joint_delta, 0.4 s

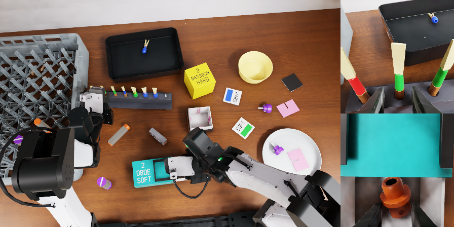R joints 41 82 31 -16 -13 -52, 182 -36 25, 13 43 -89, 98 8 18, 28. L joints 0 113 29 63 10 5, 432 212 55, 92 -19 -35, -20 -98 0, 27. Camera 21 11 915, 36 -2 -93, -8 -100 -1

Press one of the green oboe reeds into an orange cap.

R501503499499513512501 L498504517495501500499
